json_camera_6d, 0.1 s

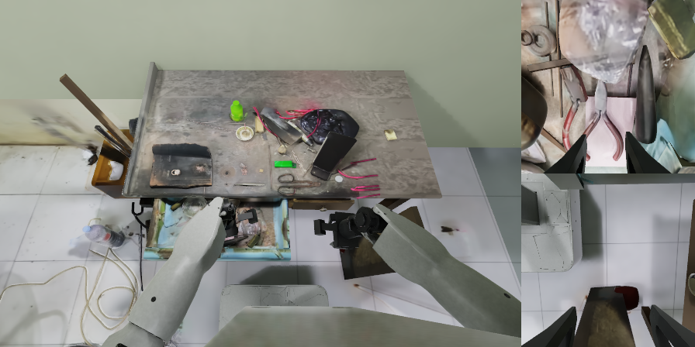R 236 202 850, -26 39 88, 2 -91 41, 59. L -115 193 910, -1 43 90, 21 88 -42, 30. Base. Head 0 66. Camera 879, 0 -41 -91
{"right": {"position": [0.236, 0.202, 0.850], "rotation": [-0.966, -0.121, -0.230, 0.018, -0.914, 0.406], "gripper": 0.059}, "left": {"position": [-0.115, 0.193, 0.910], "rotation": [0.978, -0.186, 0.099, 0.210, 0.885, -0.416], "gripper": 0.030}, "base": [0.000, 0.000, 0.000], "head": [0.000, 1.150]}

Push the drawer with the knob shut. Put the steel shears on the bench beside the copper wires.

{"right": {"position": [0.236, 0.202, 0.850], "rotation": [-0.966, -0.121, -0.229, 0.018, -0.914, 0.406], "gripper": 0.060}, "left": {"position": [-0.113, 0.199, 0.920], "rotation": [0.978, -0.187, 0.096, 0.210, 0.884, -0.417], "gripper": 0.030}, "base": [0.000, 0.000, 0.000], "head": [0.000, 1.149]}
